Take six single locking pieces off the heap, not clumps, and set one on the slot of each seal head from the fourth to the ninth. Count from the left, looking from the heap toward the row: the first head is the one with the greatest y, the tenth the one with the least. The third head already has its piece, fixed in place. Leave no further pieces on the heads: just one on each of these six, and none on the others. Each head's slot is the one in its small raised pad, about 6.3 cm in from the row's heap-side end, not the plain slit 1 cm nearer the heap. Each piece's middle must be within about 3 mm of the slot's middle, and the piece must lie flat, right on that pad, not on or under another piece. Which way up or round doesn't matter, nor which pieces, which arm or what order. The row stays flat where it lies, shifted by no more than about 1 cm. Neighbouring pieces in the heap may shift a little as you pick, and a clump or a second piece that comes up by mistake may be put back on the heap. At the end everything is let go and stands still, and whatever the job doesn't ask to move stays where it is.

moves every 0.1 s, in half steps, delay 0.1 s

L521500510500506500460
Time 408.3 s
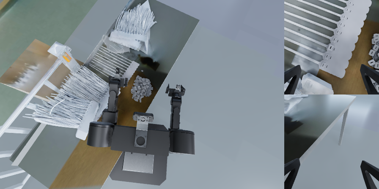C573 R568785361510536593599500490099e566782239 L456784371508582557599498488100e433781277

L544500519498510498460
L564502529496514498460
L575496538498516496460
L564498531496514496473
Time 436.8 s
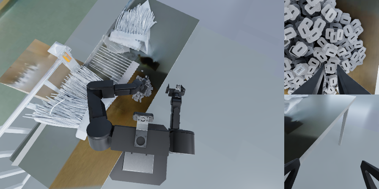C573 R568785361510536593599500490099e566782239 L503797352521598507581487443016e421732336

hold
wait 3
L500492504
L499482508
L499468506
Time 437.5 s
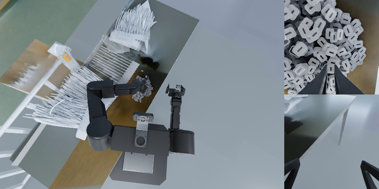C573 R568785361510536593599500490099e566782239 L502797352520598506581487443011e421732337

L498458502
L500462504
L505468506
L501480506
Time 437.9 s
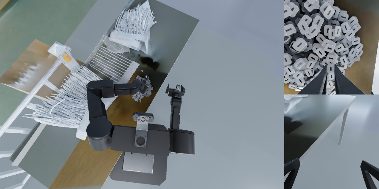C573 R568785361510536593599500490099e566782239 L503795351520598506581487443011e421731337

L501482506
L501482506
L501482506
L501482506
L499484506
L497490506
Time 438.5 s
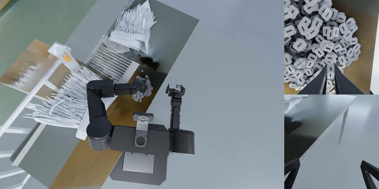C573 R568785361510536593599500490099e566782239 L503793352521598506581486443011e421730337

L494496503
L494498503
L494498503
L494498503
L494498503
L494498503
L496498502
hold
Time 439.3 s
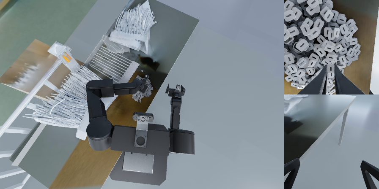C573 R568785361510536593599500490099e566782239 L503793352521598506581486443011e420729337

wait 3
L490490517500498502500
L482482534
L473486561502496504500
L462500575501494508500
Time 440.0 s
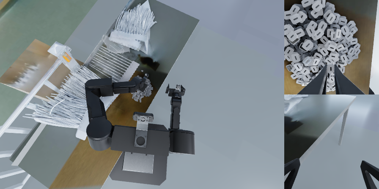C573 R568785361510536593599500490099e566782239 L501789356521598506580486441011e419727338

L463512566501492508500
L461512567501490508500
L461514569499494506500
L457512581501492508500
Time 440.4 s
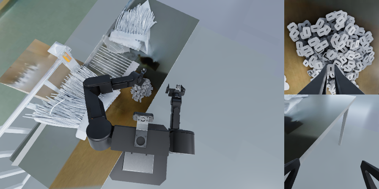C573 R568785361510536593599500490099e566782239 L496790367518598505580488442011e418723339

L449512584501488510500
L452512580501490508500
L454512579501492508500e509496505
L454512577501492508500
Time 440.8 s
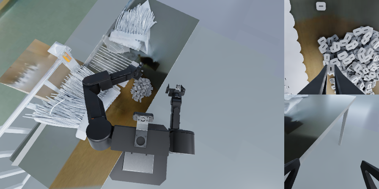C573 R568785361510536593599500490099e566782239 L488791381513599506582492444011e418720340

L456514579501490508500
L466514572501492508500
L472512573501494508500
L469516570499494508500
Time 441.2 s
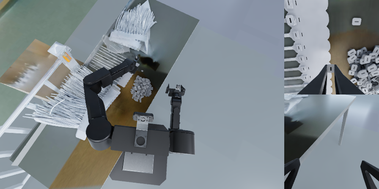C573 R568785361510536593599500490099e566782239 L480792395509599507584496446011e421718342

L472514557501492506500
L473520547501494506500
L478524541499496506500
L482524538499494506500
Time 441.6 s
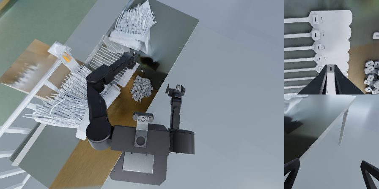C573 R568785361510536593599500490099e566782239 L475795404506600507585498448011e426717344

L491514525
L494518517
L499522512
L503526510
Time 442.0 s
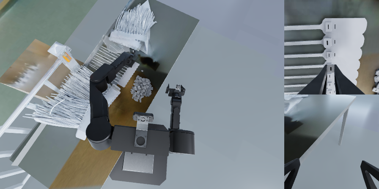C573 R568785361510536593599500490099e566782239 L473797408506600507586499449011e431717345

L503526506
L500526502
L500526500
L502528498
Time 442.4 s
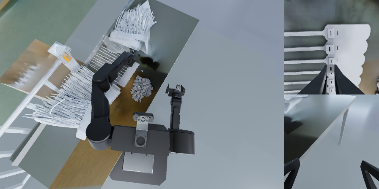C573 R568785361510536593599500490099e566782239 L474798410506600508586499449011e434717345

L504528496
L504526496
L503522494
L501520494
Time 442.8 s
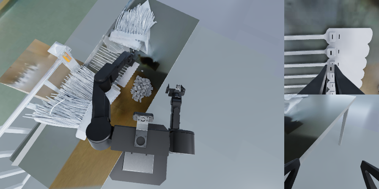C573 R568785361510536593599500490099e566782239 L474799412506599508586499449011e436717346

L503520492
L503518492
L505518491
L505518491
L505518491
L503518492
L505518491
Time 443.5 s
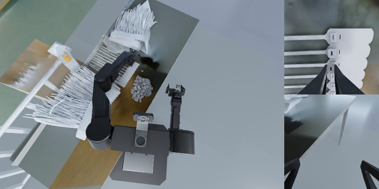C573 R568785361510536593599500490099e566782239 L474799412506599508586499449011e436718346

L503516492
L501516492
L499516492
L499516492
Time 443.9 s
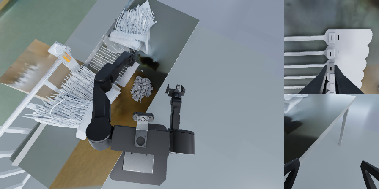C573 R568785361510536593599500490099e566782239 L474799412505599508586500449011e437718346

L501516492
L501516492
L501514492
L499514492
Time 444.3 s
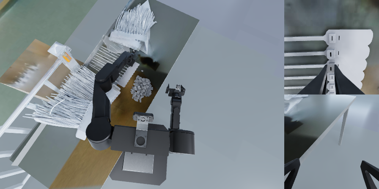C573 R568785361510536593599500490099e566782239 L474799412505599509586500449011e437718346

L499514490
L499514492
L499514490
L499514490
L499514490
L499514490
L499514490
L499512492
L500506498
hold
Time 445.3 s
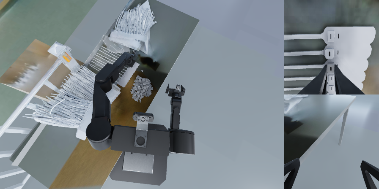C573 R568785361510536593599500490099e566782239 L474801410505600507586499449011e437719345

hold
hold
L502500500500500502523
L502500500500500502523
L502500500500500500513
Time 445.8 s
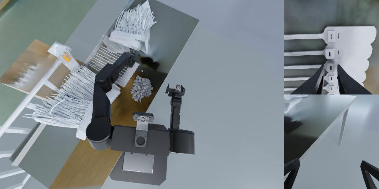C573 R568785361510536593599500490099e566782239 L474801411505600508586500449032e437719345

hold
hold
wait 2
L505478493500502500500
L511456487500504502500
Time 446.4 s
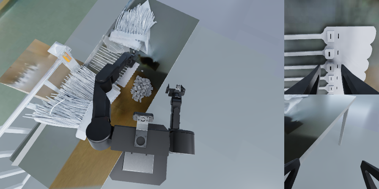C573 R568785361510536593599500490099e566782239 L474801410503600507587501451034e436718345

L529448467504516500500
L533454452506520501500
L531460456506520501500
L541466453506520501500
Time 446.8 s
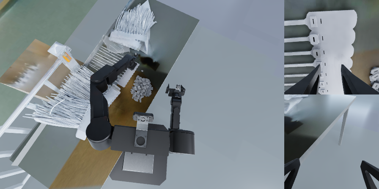C573 R568785361510536593599500490099e566782239 L479797401502600507582503443034e429718344

L539470448506520503500
L540472439506524501500
L524478461504516500500
L522480459504514502491
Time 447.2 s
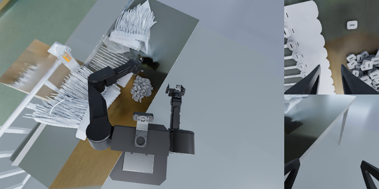C573 R568785361510536593599500490099e566782239 L486794391501600510575506434034e427717344

L523482451504514504491
L535482434504522502500
L525484455504516502500
L523486453502514502500
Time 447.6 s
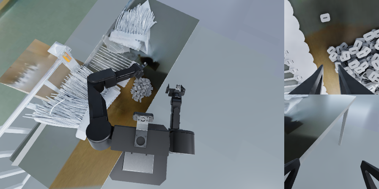C573 R568785361510536593599500490099e566782239 L492792381499599512568509427025e426717344

L523486449504516504500
L537486432504522502500
L541484431506522501500
L541486429504522502500e521482510
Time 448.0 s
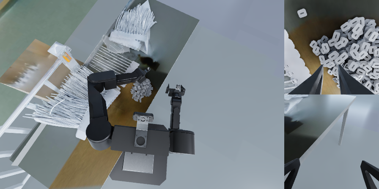C573 R568785361510536593599500490099e566782239 L495791372497598517561515422025e427717344

L540486439502520500500e528476513
L539484449504520502500
L533478466508514499500
L529484467506514499500
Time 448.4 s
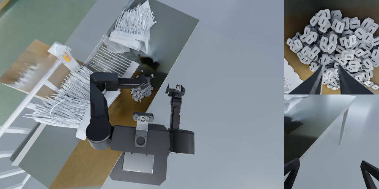C573 R568785361510536593599500490099e566782239 L502792361497598519553517417025e431716345

L519488474502510500500
L517498486502508500500e519482508
L513506493502506500500e521482508
L512502497502506502500
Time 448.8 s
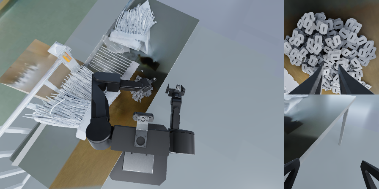C573 R568785361510536593599500490099e566782239 L504794356498598519548518414025e434716346

L510498503
L506498503
L505502506
L503504508
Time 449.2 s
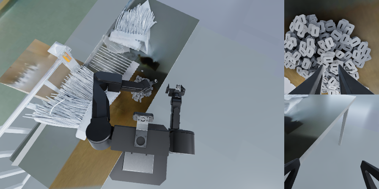C573 R568785361510536593599500490099e566782239 L506794356498598519547518414025e437716346

L503504510e511490505
L501506510e511488505
L499502506
L499492512
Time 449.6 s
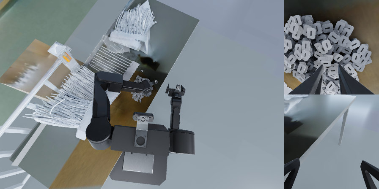C573 R568785361510536593599500490099e566782239 L506797355498598519547517413025e438716346

L501490512
L501490512
L501490512
L501490510
L501490510
L501490510
L501492508
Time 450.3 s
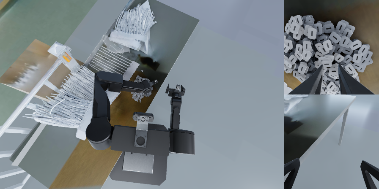C573 R568785361510536593599500490099e566782239 L506797356498598519547517413025e438716346

L501492510
L501494506
L500496504
L500494504
L500494504
L500494504
L500494504
L500496504
L500496502
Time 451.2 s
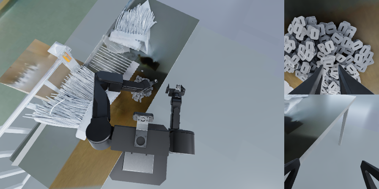C573 R568785361510536593599500490099e566782239 L506796357498598520547518414025e438715346

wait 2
L502504502
L502508504
L502512504
L502516502
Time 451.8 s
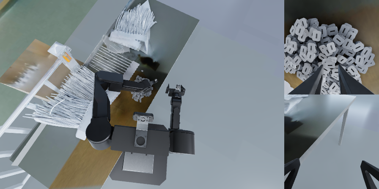C573 R568785361510536593599500490099e566782239 L507796358498598521547519414025e439715346

L502514500
L500510496
L498508496
L499508494
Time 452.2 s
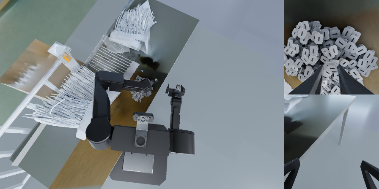C573 R568785361510536593599500490099e566782239 L507797359498598521547519414025e439715346

L497508494
L499508494
L499508494
L499508494
L497508494
L499508494
L500504498
L500504498
L500504498
L500504496
L500504498
L500504498
L500504498
L500504496
L500504496
L500504498
L500504496
L502506496
L502506496
L499506494
L499506494
L499506494
L499506494
L499506494
L499506494
L499506494
L499504494
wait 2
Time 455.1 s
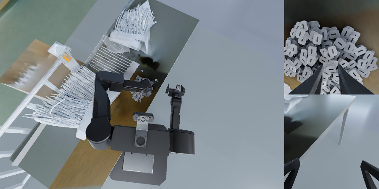C573 R568785361510536593599500490099e566782239 L507797358498598521547519414025e440716346

hold
L500500498500502500490
L500500498500502500490
L500502498500500500495
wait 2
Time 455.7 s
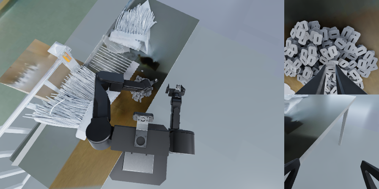C573 R568785361510536593599500490099e566782239 L507797358498598521547519414015e439716346

hold
L498492502
L498484504
L498468504
L496458502
L500464502
L501470512
L496478515
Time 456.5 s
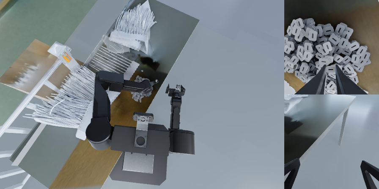C573 R568785361510536593599500490099e566782239 L508795356498598519546518413015e439715347

L496480515
L496480515
L496480515
L496480515
L496480515
L495484511
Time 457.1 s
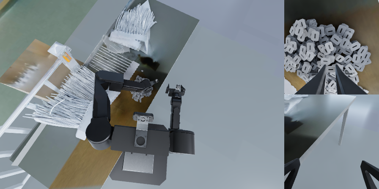C573 R568785361510536593599500490099e566782239 L507794357498598520547519414015e439714347

L498492504
hold
hold
L489488513498496500500
L477480527496492500500
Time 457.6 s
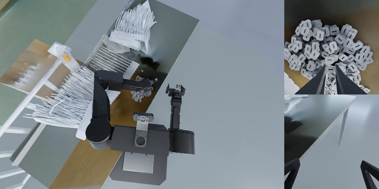C573 R568785361510536593599500490099e566782239 L507793357498598519548517414015e437713347

L462482554498484498500
L453494568498480498500
L460502557498482500500
L456504559498480502500
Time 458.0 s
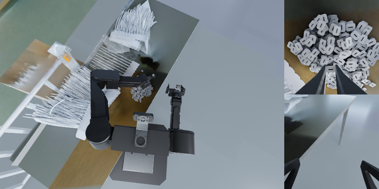C573 R568785361510536593599500490099e566782239 L500791365497599515555514418015e432711346

L456504561496480500500
L449504570498478500500
L444506577498476500500
L444506575496476498500
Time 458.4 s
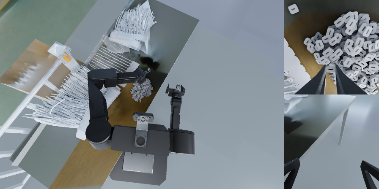C573 R568785361510536593599500490099e566782239 L493792374497600509564509424015e428710346

L446506572498476500500
L441508571496476500500
L443510571494476499500
L445508568498476500500
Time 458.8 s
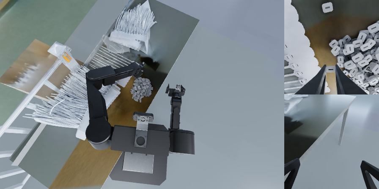C573 R568785361510536593599500490099e566782239 L485792386498600505573504432015e426710345

L443512565498476500500
L448514560494478499500
L455514549496480500500
L464520540498482500500
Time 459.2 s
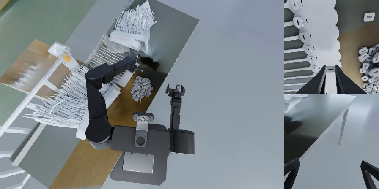C573 R568785361510536593599500490099e566782239 L474793398498600503582503443015e427710345

L483524530496490498500
L483524530498490500500
L488520515498490500500
L494528505496494500500
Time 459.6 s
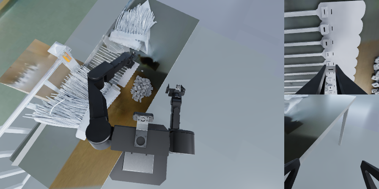C573 R568785361510536593599500490099e566782239 L471793404500600502585502447015e429711346

L502536502
L502538500
L500536498496496500500
L498530498
